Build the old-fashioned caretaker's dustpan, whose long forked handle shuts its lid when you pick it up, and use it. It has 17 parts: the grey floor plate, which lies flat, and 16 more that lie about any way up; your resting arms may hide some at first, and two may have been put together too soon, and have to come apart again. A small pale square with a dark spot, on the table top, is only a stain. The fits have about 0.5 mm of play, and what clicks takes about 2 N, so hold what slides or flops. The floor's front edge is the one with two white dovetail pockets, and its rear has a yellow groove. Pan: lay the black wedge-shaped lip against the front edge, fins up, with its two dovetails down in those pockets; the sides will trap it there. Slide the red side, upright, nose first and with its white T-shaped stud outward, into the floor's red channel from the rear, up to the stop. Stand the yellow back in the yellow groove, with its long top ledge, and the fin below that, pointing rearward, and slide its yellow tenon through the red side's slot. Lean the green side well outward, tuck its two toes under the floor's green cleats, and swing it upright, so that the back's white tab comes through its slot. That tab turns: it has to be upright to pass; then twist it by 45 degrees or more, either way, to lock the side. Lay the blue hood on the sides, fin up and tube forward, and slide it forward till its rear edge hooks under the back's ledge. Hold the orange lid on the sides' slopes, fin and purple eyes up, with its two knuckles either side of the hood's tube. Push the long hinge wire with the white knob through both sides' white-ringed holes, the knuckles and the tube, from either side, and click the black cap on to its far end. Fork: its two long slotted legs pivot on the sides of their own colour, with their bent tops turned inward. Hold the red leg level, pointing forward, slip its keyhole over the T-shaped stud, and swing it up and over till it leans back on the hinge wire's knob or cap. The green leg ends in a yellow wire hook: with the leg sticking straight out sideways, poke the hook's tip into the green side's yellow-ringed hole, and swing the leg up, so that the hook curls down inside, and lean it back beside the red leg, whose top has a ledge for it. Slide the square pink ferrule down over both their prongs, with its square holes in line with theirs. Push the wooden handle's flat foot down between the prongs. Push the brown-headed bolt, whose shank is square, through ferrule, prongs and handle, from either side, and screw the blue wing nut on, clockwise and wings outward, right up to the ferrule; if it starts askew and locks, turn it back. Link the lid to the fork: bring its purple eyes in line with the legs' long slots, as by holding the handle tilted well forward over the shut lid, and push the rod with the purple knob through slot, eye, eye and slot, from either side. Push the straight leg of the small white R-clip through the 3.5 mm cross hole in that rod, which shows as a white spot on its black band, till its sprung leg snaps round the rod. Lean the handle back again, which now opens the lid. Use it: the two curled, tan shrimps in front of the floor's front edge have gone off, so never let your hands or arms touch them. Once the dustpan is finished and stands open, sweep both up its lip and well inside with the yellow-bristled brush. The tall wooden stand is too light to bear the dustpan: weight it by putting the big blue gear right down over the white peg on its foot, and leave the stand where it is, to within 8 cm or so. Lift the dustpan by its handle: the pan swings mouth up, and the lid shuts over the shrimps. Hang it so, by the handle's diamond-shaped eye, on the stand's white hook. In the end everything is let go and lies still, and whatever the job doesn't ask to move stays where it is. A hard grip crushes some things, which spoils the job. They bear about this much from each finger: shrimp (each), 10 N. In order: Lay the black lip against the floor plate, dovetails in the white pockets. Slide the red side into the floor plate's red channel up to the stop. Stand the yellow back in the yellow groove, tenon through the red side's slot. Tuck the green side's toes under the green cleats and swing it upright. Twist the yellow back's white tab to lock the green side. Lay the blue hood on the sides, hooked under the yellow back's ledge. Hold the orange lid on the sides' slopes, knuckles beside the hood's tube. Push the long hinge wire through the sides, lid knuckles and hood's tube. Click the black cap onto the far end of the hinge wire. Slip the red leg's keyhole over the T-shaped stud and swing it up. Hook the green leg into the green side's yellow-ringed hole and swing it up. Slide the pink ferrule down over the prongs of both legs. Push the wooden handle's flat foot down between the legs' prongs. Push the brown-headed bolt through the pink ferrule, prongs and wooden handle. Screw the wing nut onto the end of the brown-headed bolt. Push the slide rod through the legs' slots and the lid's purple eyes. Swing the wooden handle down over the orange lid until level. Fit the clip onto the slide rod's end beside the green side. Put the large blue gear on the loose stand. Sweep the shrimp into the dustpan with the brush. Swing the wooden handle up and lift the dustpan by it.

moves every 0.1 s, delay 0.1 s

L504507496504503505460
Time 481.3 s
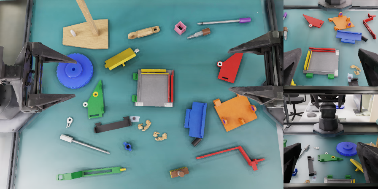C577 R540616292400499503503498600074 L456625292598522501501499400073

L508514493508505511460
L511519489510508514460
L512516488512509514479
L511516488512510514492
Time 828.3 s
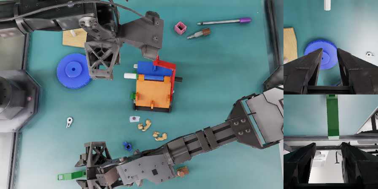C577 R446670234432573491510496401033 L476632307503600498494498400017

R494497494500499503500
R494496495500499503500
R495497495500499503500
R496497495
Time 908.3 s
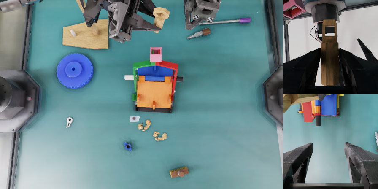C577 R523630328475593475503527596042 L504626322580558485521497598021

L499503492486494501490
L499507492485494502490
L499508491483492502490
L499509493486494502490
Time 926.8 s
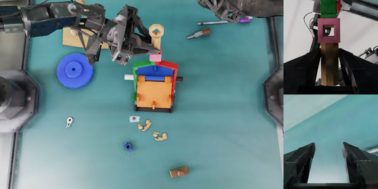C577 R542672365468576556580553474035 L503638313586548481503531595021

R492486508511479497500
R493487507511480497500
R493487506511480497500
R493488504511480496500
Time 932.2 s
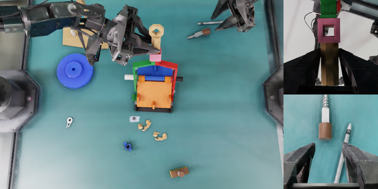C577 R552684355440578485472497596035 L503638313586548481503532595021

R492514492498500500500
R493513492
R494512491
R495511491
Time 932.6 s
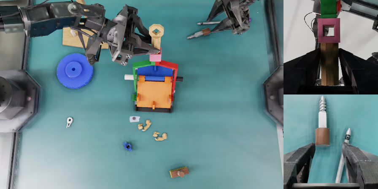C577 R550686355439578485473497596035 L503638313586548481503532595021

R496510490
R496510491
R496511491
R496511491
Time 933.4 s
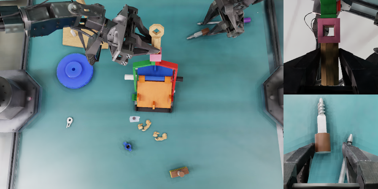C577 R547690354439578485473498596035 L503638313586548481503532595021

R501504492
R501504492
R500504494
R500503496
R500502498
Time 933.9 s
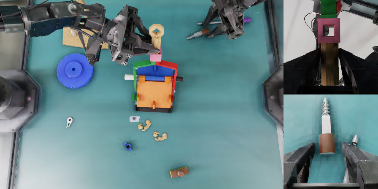C577 R547690352439578484473499596035 L503638313586548481503532595021

R500501498
R500501498
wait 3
R501501499499500500464
R501501499499500500464
R500500501500500500479
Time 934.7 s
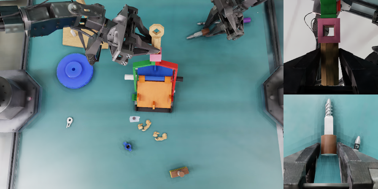C577 R547690351439577482472500596021 L503638313586548481503532595021

R501501502500500500481
R501501502500500500481
R501501502500500500481
R501492503
R501484503
R500475505502501500490
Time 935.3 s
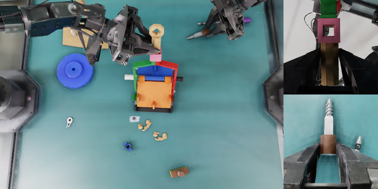C577 R548690351440578481472501596019 L503638313586548481503532595021

R498467507503501501490
R497473508503501502490
R497482509503501502490
R497488509503501502490
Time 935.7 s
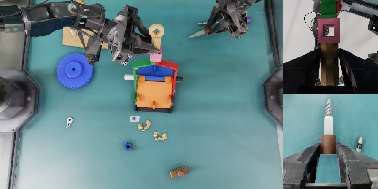C577 R548685350441579481471502596019 L503638313586548481503532595021

R496488510503501502490
R496488510503501502490
R496489510503501502490
R497491507503501502490
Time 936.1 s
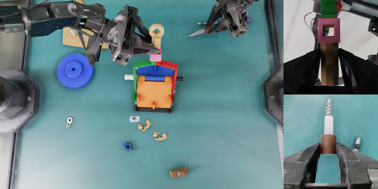C577 R548684351441578482472501596019 L503638313586548481503532595021

R499495504
R499497503
R500499502
hold
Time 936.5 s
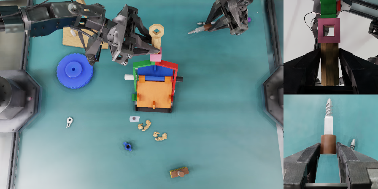C577 R547682352440578483472499596019 L503638313586548481503532595021

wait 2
R494491494499502500490
R487483488497505500490
R478473475495508500490
R473467465493509501490
R473465456492509501490
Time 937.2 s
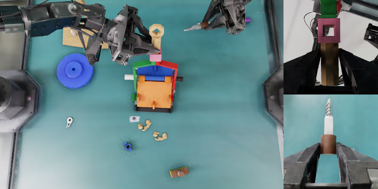C577 R541672347437576486483503598019 L503638313586548481503532595021

R476466453491509502490
R480467452490509502490
R483467452489509503490
R487468450488509503490
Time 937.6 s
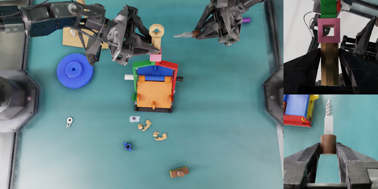C577 R533660333433573486493513599019 L503638313586548481503532595021

R489469449488508503490
R493475454488507503490
R495479459489505502490
R498491476493503500490
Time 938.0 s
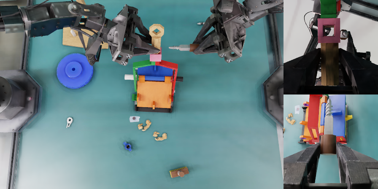C577 R529647316427567483502527596019 L503638313586548481503532595021

R500501488497501499490
R502507497
R502509498
R501508498
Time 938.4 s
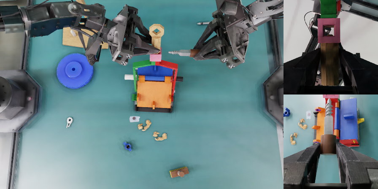C577 R529644312426565482503530595019 L503638313586548481503532595021

R501508499
R501508499
R500506499
R500504499
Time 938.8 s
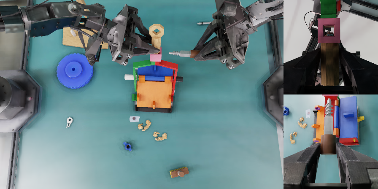C577 R529646312427566482504531595019 L503638313586548481503532595021

R500502499
hold
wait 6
R495501500
R492501500
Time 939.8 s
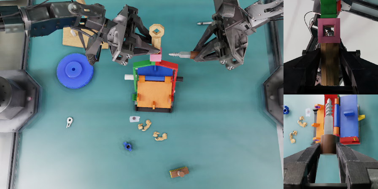C577 R529646311427566482504531595019 L503638313586548481503532595021

R491500500500500499490
R489496502
R488494503
R490494503
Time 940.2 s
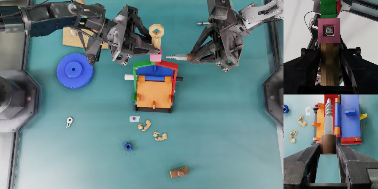C577 R527648311429568481505532595019 L503638313586548481503532595021

R491494503
R490493504
R491493504
R494493503
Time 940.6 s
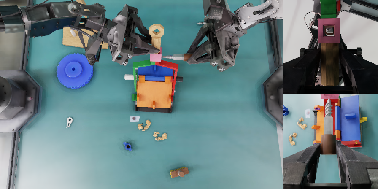C577 R525648311429568481505532595019 L503638313586548481503532595021

R496493503
R496493503
R496493503
R496493503
R497495502
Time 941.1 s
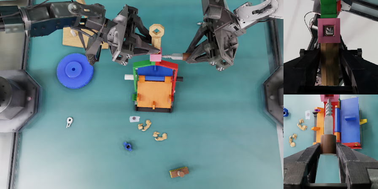C577 R524647311429568481505532595019 L503638313586548481503532595021

R498497501
R499498500
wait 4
R499499500499500499490
R498499501
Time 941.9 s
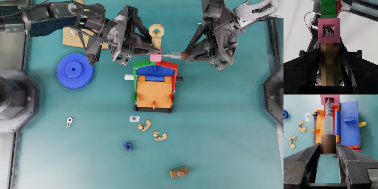C577 R524646311428567481505531595019 L503638313586548481503532595021

R496500501
R496502501
R496502500
R495502500
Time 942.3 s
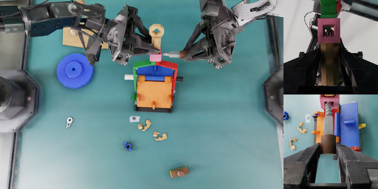C577 R522646312428567481505532595019 L503638313586548481503532595021

R494502500
R494501500
R494501501
R495502501
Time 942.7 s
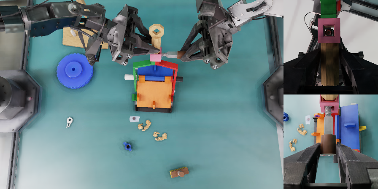C577 R521646312429567481505532595019 L503638313586548481503532595021

R496501501
R498501500
hold
hold
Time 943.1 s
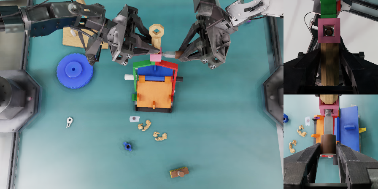C577 R520646312429567481505532595019 L503638313586548481503532595021

R497501500
R494501500
R493501500
R492501500501500501490
R492500501
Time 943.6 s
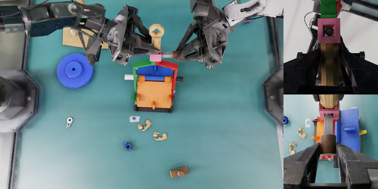C577 R518646312429567481505532595019 L503638313586548481503532595021

R493500501
R495499501
R498500500
hold
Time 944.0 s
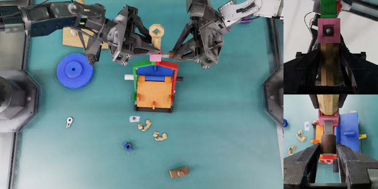C577 R516646312428567481505531595019 L503638313586548481503532595021

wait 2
R496500501
R493500500
R491500500
R491499500
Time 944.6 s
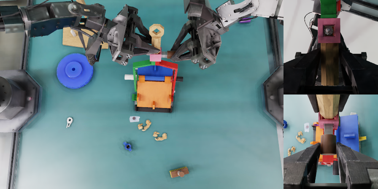C577 R514647312428567481505531595019 L503638313586548481503532595021

R492500500499500499490
R491499500
R492499500
R494500500
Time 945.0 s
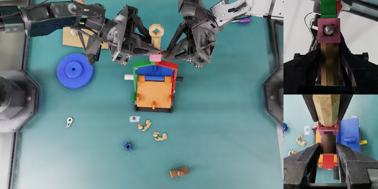C577 R511647312429568481505532595019 L503638313586548481503532595021

R496500499
hold
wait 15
R499500500 L501500500500500500514
R500500500 L500500500500500500512
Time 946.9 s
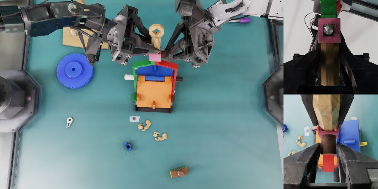C577 R510647312429568481505532595019 L503638313586548481503532595022

L500500500500500500510
L500496501
L493493502
L488491503
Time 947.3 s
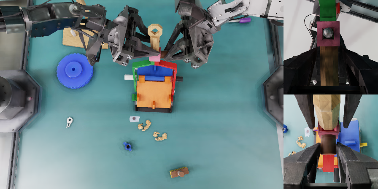C577 R510646312429568481505532595019 L503639313585549481503532595032

L487489504
L488488507
L489490506
L490491506
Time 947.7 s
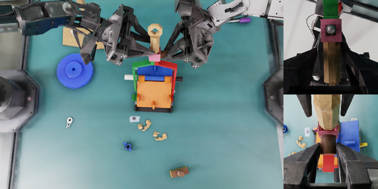C577 R510646312429568481505532595019 L499637313585549480504532595032

L490491505
L490491505
L490492506
L493493505
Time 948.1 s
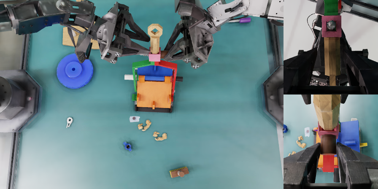C577 R510646312429568481505532595019 L496636313585549480504531595032

L496494504
L498495503
L498495504
L498495504
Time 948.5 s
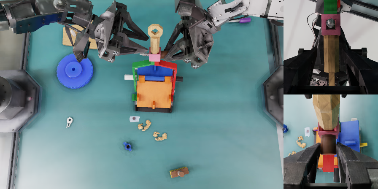C577 R510646312429568481505532595019 L496636314585549480504531595032

L498495503
L498497503
L499499502
hold
